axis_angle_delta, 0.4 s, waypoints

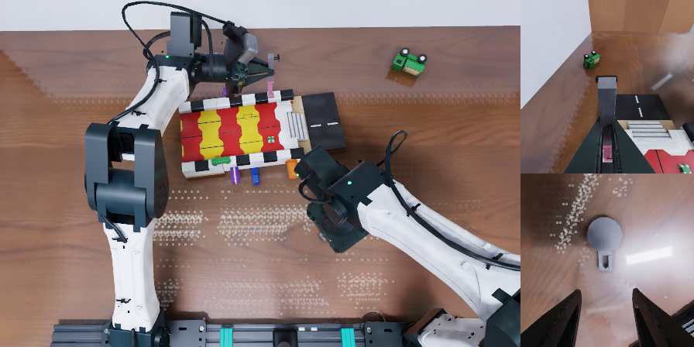R 208 -92 73, 0 1 -100, -83 -56 0, 46. L 527 30 154, 14 -95 -27, -99 -15 0, 9. Camera 54 30 794, 35 2 -93, 0 -100 -2

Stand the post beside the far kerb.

right position: 0.0 0.0 0.0; gripper: 4.5
left position: -0.4 -0.2 -0.4; rotation: 0.05 0.10 -0.99 1.0; gripper: 0.0
